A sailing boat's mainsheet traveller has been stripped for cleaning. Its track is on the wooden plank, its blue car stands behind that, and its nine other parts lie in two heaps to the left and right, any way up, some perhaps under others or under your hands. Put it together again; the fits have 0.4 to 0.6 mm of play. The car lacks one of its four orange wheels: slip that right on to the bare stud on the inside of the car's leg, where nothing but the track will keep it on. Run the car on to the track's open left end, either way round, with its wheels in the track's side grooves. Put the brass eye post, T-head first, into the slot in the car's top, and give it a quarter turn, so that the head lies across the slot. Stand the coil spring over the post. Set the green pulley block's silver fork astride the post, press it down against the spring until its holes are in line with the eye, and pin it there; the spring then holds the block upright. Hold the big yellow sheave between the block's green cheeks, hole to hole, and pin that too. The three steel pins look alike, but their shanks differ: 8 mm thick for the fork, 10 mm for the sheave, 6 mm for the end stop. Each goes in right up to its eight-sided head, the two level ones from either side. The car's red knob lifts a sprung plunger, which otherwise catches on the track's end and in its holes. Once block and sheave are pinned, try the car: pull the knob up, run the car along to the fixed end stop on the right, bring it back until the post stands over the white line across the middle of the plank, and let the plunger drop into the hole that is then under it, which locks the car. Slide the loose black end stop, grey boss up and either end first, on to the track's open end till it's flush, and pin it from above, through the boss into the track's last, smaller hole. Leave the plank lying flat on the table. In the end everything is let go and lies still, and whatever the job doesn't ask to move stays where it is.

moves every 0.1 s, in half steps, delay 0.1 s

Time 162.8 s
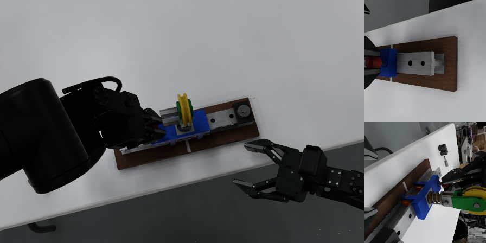C574 R526697285414542529532500595068e623615234 L488684299549587511477501597018e422584242

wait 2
L508498502
L512498503
L516498503
L518498504
L518500504
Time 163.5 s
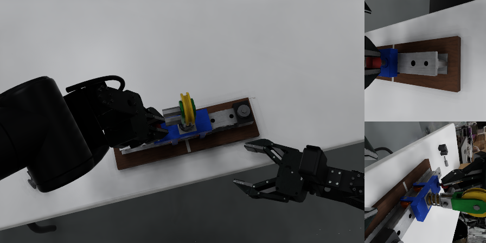C574 R526697285414542529532500595068e623615234 L490684300549587511477501597018e423584242

L516500503
L516500503
L518500504
L516500503
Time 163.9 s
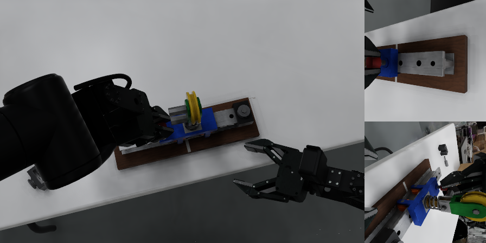C574 R526697285414542529532500595068e623615234 L492684301549587511477501597018e424585243

L516500503
L518500504
L518500504
L516500503
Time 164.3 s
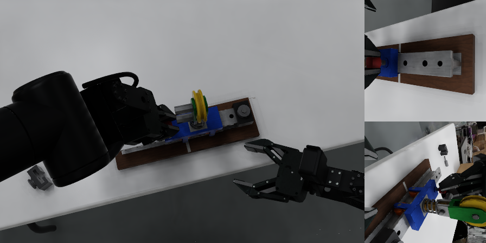C574 R526697285414542529532500595068e623615234 L495684301549587511477501597018e426585244

L518500504
L516500503
L516500503
L518500504
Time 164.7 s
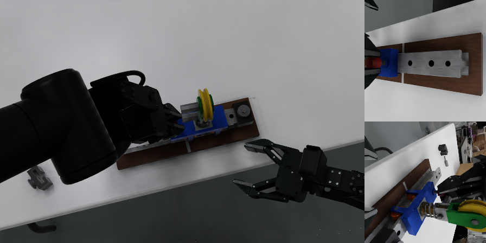C574 R526697285414542529532500595068e623615234 L497684302549587511477501597018e427586246

L518500504
L516500503
L516500503
L516500503
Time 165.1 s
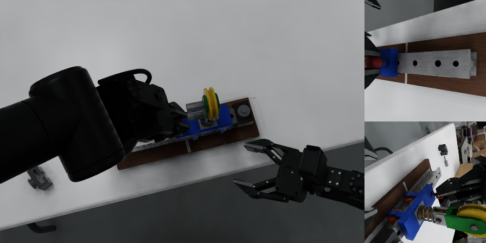C574 R526697285414542529532500595068e623615234 L500684302549587511477501597018e429586247

L518500504
L518500504
L516500503
L510500502
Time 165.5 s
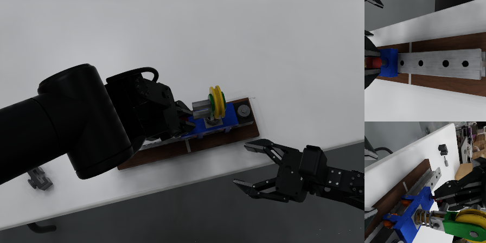C574 R526697285414542529532500595068e623615234 L502684303549587511477501597018e431587247

L508500502
L506500501
L506500501
L506498501
L506498501
L506498501
L506498501
L500500500
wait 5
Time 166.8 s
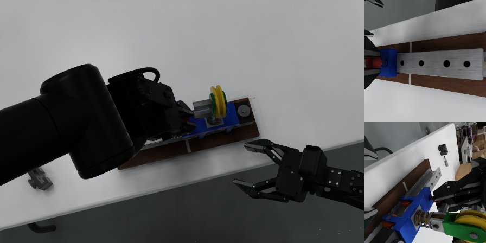C574 R526697285414542529532500595068e623615234 L502684303549587511477501597018e431587247

hold
L492500498
L484500497
L470502493
L457502489
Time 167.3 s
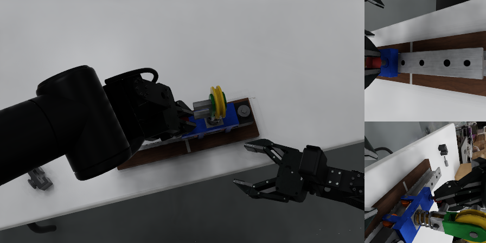C574 R526697285414542529532500595068e623615234 L501683303550586511478501597018e429586246

L450502488
L454502490
L458502491
L462502491
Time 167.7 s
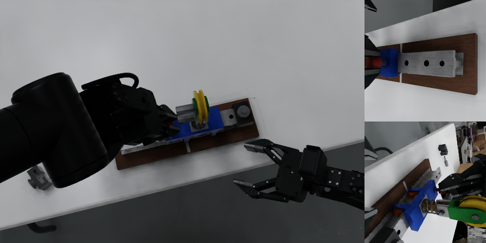C574 R526697285414542529532500595068e623615234 L493683301550586511477501597018e425585243

L468502492
L474502495
L484502497
L490502498
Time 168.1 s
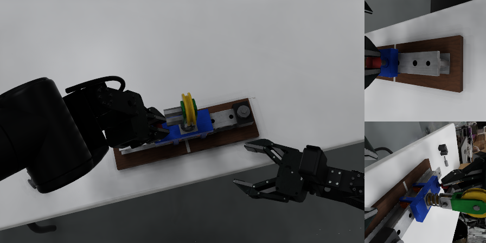C574 R526697285414542529532500595068e623615234 L489684300550586511477501597018e422584242

L492502498
L492502498
L494502499
L494502499
L494502499
L496502500
L496502500
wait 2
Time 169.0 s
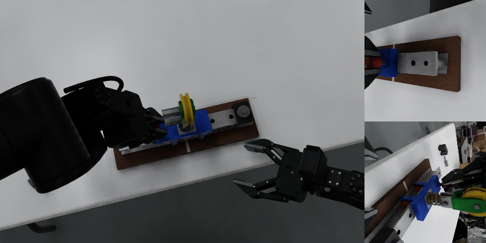C574 R526697285414542529532500595068e623615234 L489684300549586511477501597018e422584242

hold
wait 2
L498500499
L496498498
L496504498
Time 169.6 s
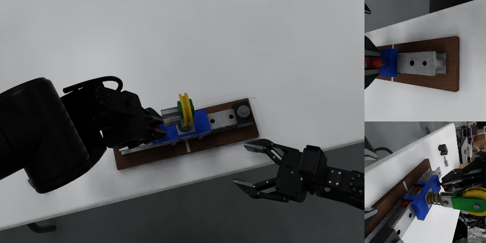C574 R526697285414542529532500595068e623615234 L488684299549586511477501597018e422584241

L500510500
L502514501
L502514501
L500510500
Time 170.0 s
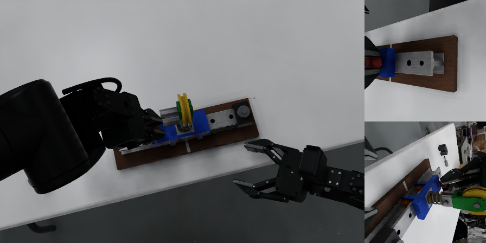C574 R526697285414542529532500595068e623615234 L488685300550586511477501597018e422585241

L498506499
L498504499
L498504499
L498504499
L498504499
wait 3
L500502500499500502514
L500502500499500502514
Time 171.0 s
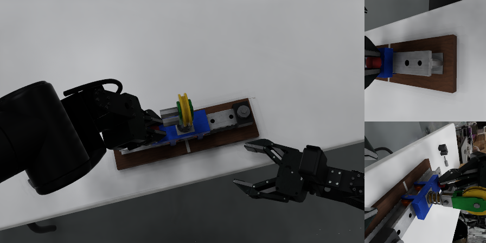C574 R526697285414542529532500595068e623615234 L488686299549586511477501597019e423586241

L500500500500500500511
L504496500
L504498500
hold
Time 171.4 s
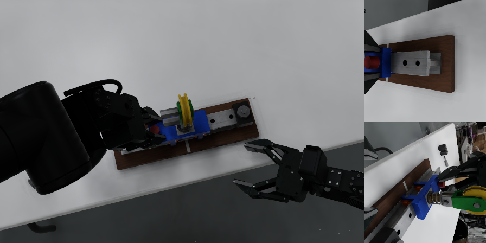C574 R526697285414542529532500595068e623615234 L488686299549587511477501597030e422585241

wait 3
L502478501
L502458501
L497452505
L496458505
L497476503
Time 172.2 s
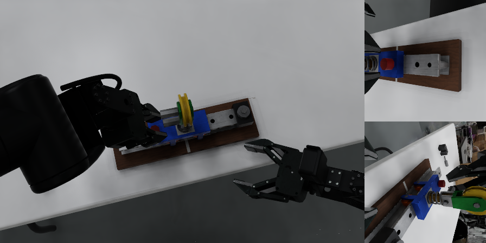C574 R526697285414542529532500595068e623615234 L488679299549586510477501597030e420582241

L498490504
hold
hold
Le496524485
Le495548467
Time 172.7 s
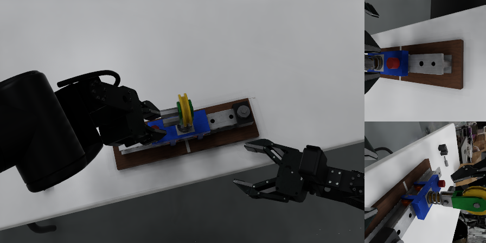C574 R526697285414542529532500595068e623615234 L488677300548587511478500598030e420583240

L502502496e497562459
L500502496e502566457
L494506493e507570452
L489512490e514576447
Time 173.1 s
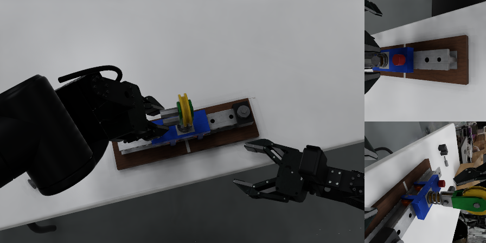C574 R526697285414542529532500595068e623615234 L489676300550586511479500598030e420592234

L487510494e521580446
L488504497e526580444
L483502499498494504500e534582441
L483504499499494502500e537576444
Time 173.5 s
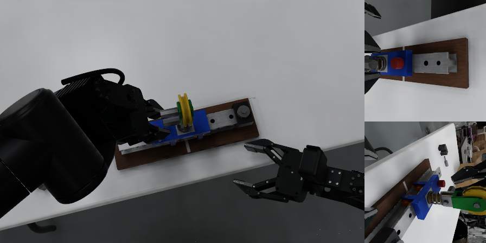C574 R526697285414542529532500595068e623615234 L490677300549586510479500598030e423602228

L483504499497494501500
L482504496497494503500
L479500503500496504500
L486500502
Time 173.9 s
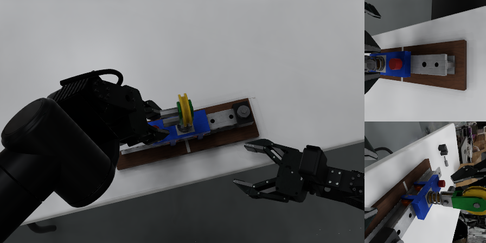C574 R526697285414542529532500595068e623615234 L489677299550586510477501597030e426608224

L490502502
L491500505
L494500504
L495500502
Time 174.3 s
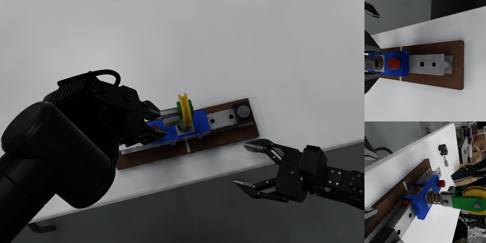C574 R526697285414542529532500595068e623615234 L488678299549586511477501597030e427609222

hold
hold
L482476496500498500538
L468452492501496498538
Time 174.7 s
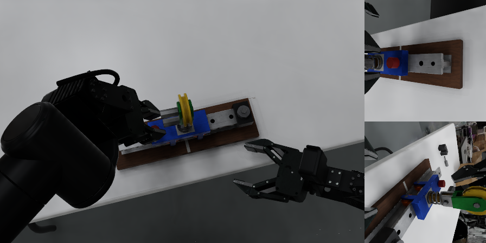C574 R526697285414542529532500595068e623615234 L487676299549586510477502597042e424608220

L418486477504484495526
L382532461505474494508e426462422
L356562444503470495500e425452415
L352558449503470497500
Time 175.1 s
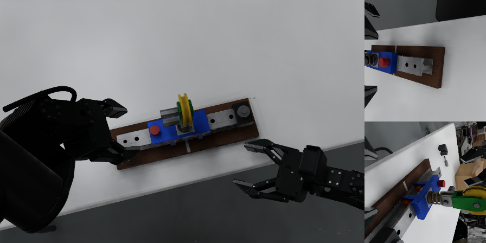C574 R526697285414542529532500595068e623615234 L469677293553582522463499593068e415603209

L353558447503468495500
L358558445502470492500
L364556446500472496500
L375552451502474496500
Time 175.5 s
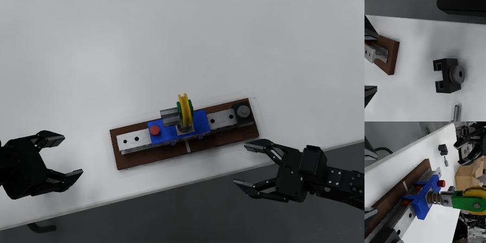C574 R526697285414542529532500595068e623615234 L442688284552578535444500583068e408598196

L409538464502480496500
L433530473501486498500
L467512489500492500500
L485506493
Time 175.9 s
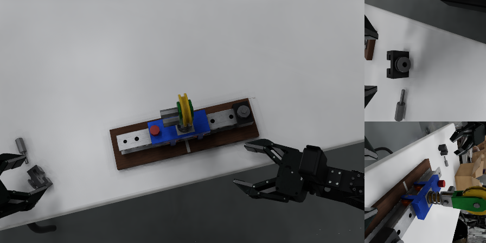C574 R526697285414542529532500595068e623615234 L428694279549577541436500577068e407597192

hold
L496498500
L497498503
L497498503
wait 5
L501512503
L503526503500502500500
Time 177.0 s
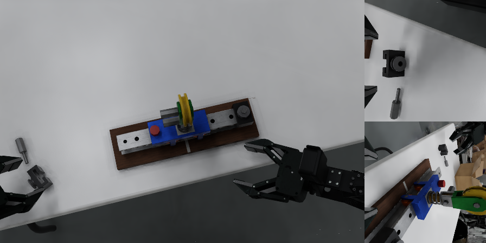C574 R526697285414542529532500595068e623615234 L427694279548577541435500576068e408598192

L509540504
L513544506
L515536507
L515528505
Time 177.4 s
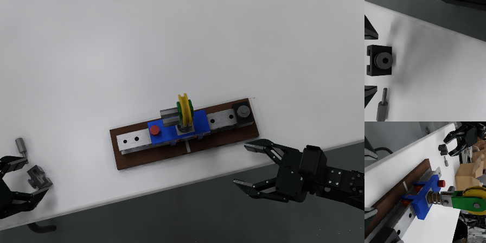C574 R526697285414542529532500595068e623615234 L428702280549577541436500577068e411603194

L510514502
L507506499
L503502499
L504502500
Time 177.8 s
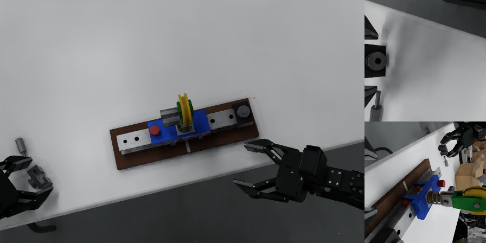C574 R526697285414542529532500595068e623615234 L429703281549577541436500577068e412605196

L505502498
L505502498
L503502497
hold
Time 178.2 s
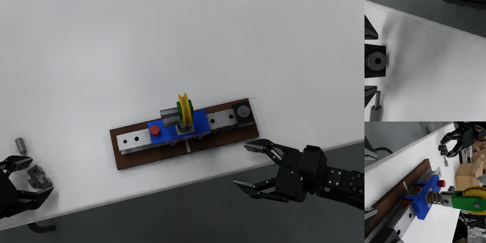C574 R526697285414542529532500595068e623615234 L429703281549577541436500577068e413605196

hold
hold
L500500500500500500460
L500500500500500500460
L500500500500500500460
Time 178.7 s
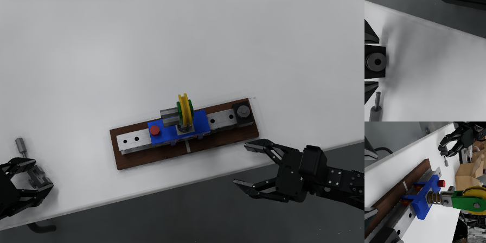C574 R526697285414542529532500595068e623615234 L430703281549577540436500577044e413605196

L500500500500500500460
L500500500500500500460
L500500500500500500460
hold
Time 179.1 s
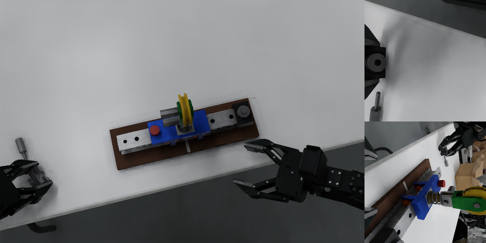C574 R526697285414542529532500595068e623615234 L430703281549577540436500577044e412603195

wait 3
L500472500
L500444500
L502444505485482493490
L510460507467462485490
L521476512461456480490
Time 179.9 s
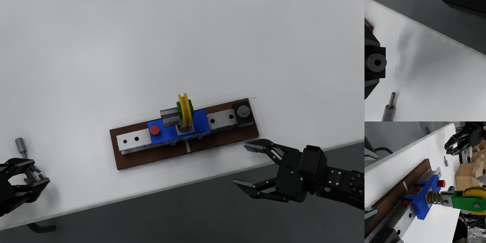C574 R526697285414542529532500595068e623615234 L432695280549579537426515566044e409600195

L519486520461454480490
L522494524459452479490
L522494524459452479490
L521494525459450479490
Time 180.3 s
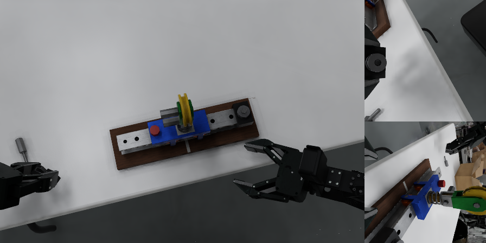C574 R526697285414542529532500595068e623615234 L436695281550582527414543527044e412603202

L521494525459450479490
L523494526459450479490
L523494526460450477490
L525496523458448476490
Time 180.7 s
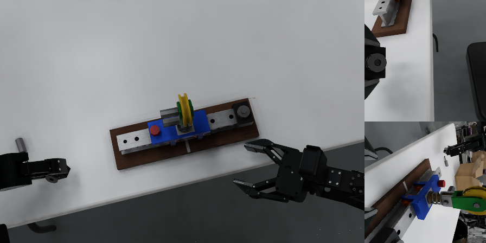C574 R526697285414542529532500595068e623615234 L440695283554582519421557479044e420608214

L523496522458448476490
L527494523459448474490
L527494523457448474490
L529494522457448474490
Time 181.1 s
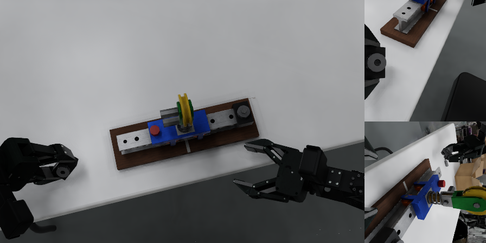C574 R526697285414542529532500595068e623615234 L444696285560578514446553434044e428607227

L530490525458450476490
L528488524461452480490
L517494515475470482490
L520500509474468479490e515538472
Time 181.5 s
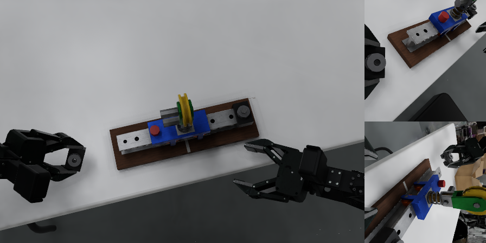C574 R526697285414542529532500595068e623615234 L449694289566574514477537410044e431601237

L521504507463456476490e508498510
L529504505455452474490
L533498513459458479490
L545492523467460480490
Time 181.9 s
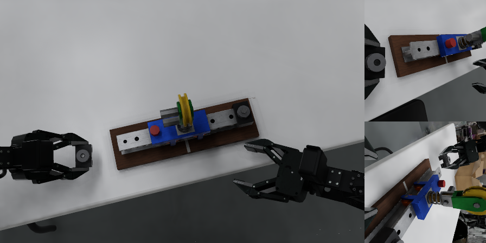C574 R526697285414542529532500595068e623615234 L454696290572568516513510401044e432600239

L549492518482478487490
L546490519495492496490
L527494513
L509496504
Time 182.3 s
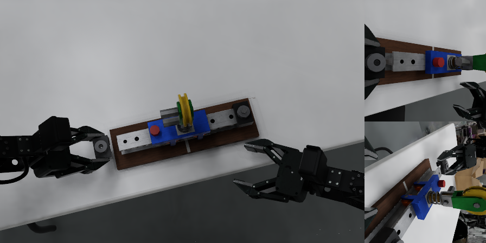C574 R526697285414542529532500595068e623615234 L462696293574565518524500403044e434594245

hold
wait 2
L502494505502500496490
L506492507503502495490
L509496504
